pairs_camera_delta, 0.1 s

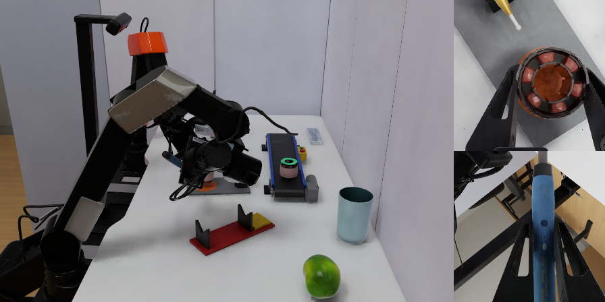R -98 37 1059, -41 16 90, -20 95 -26, 15. L -55 58 1208, 56 83 1, -49 34 -80, 43. Camera 573, 0 -92 -40

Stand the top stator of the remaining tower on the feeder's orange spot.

R: position x=+0 y=+0 z=+0 grip=-15 | L: position x=-1 y=+10 z=+3 rotation rx=-0.1 ry=+0.5 rz=+0.1 grip=-8
